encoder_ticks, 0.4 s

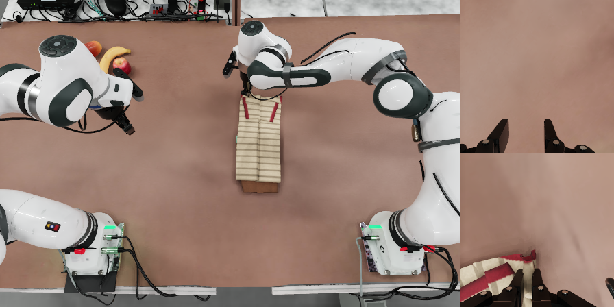R joints 10 66 49 -68 -49 114 -9, 570 -38 26, 0 0 -100, 94 -35 0, 12. L joints -17 -39 -13 -156 -9 117 25, 295 361 259, 0 0 -100, -73 -68 0, 39. Camera -94 19 1036, 36 2 -93, 0 -100 -2
2163,2804,2601,1272,1489,3350,1951,12,1859,1599,1899,278,1948,3377,2334,39

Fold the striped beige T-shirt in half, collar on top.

2105,2666,2655,1113,1476,3357,1957,0,1859,1599,1899,278,1948,3377,2334,40
